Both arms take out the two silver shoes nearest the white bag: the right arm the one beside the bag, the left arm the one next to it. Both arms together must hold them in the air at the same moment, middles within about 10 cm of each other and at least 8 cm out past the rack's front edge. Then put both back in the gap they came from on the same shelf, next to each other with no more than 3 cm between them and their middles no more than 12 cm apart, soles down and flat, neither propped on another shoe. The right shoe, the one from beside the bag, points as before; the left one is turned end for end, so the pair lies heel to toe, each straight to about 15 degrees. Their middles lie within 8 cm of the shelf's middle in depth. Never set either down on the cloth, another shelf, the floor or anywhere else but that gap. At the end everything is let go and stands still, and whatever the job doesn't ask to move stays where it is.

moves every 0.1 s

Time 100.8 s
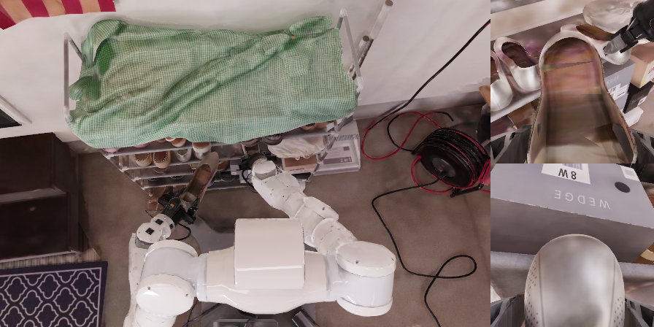C571 R504875388483578561404500472058e546770299 L451851338544553572586500448063e437772227

hold
R501494492500499500490
R502487484500497500490
R499487484501496502490
R493488491501496503490
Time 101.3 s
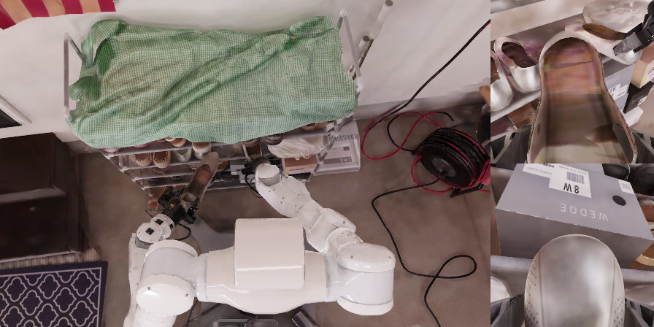C571 R506872382481578559405501469058e558775293 L451851338544553572586500448063e437772227

R496493493500497501490
R498494494
R498495494501498501490
R498495494501497501490
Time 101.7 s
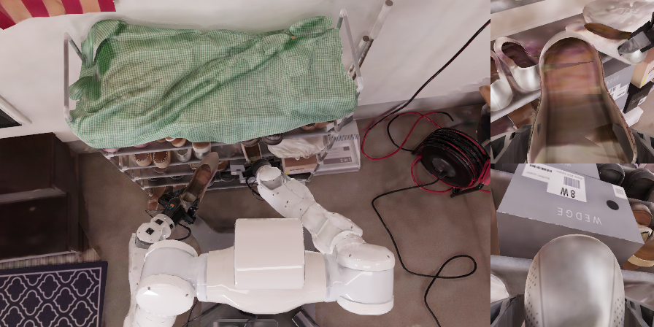C571 R506870379479578559406500466058e563777291 L451851338544553572586500448063e437772227

R499496494
R498496496
R498497499
R498498501
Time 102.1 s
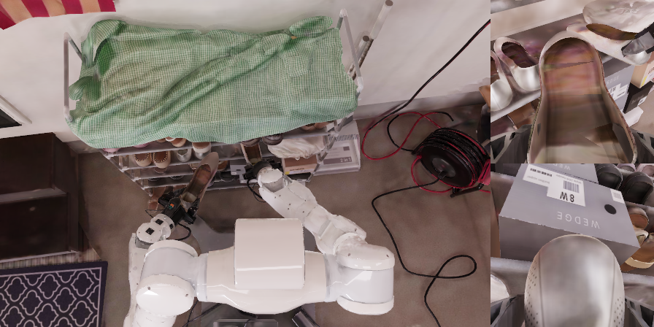C571 R507870378479578559406500465058e565777289 L451851338544553572586500448063e437772227

R498498501
R498497501
R497497501
R499499501
hold
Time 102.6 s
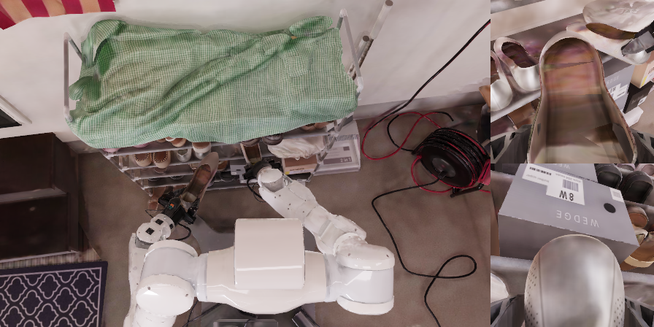C571 R506870378478578559406500465058e565777290 L451851338544553572586500448063e437772227

hold
R498499501
R498499501
hold
hold
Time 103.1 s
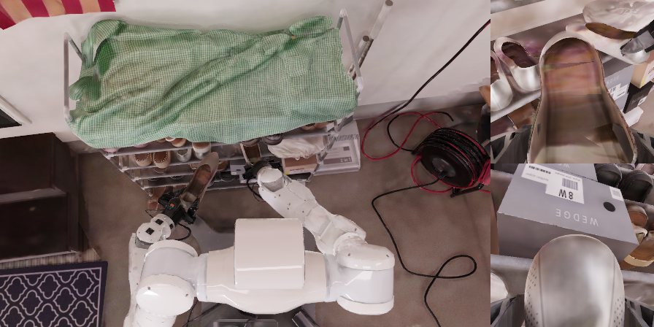C571 R506869378478578559406500465058e565777289 L451851338544553572586500448063e437772227

hold
R500499485500497500490 L502500500
R501498470500496500490 L504500500
R503501471499497500490 L505501500
R501500472499495500490 L511501500
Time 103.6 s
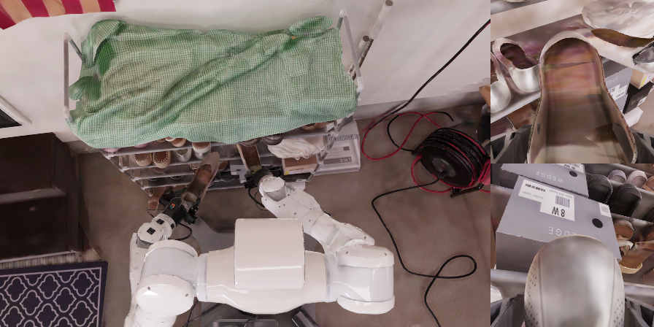C571 R506869369475578558408500460058e572778284 L452851338544553572586500448063e438773226

R502499469500494500490 L517501500
R503501474500496500490 L515501500501499499490
R502500475500493500490 L520502499
R503499470500490500490 L529502499
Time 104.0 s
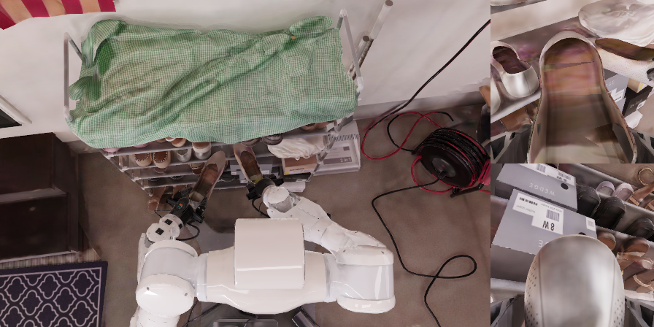C571 R508869357469578555413500451058e579778279 L459852339543553573586501449063e441773226

R504502475499493499490 L524501499
R501501482500494500490 L521500501500499499490
R501499484501493500490 L521501501
R504502481500493499490 L526500500
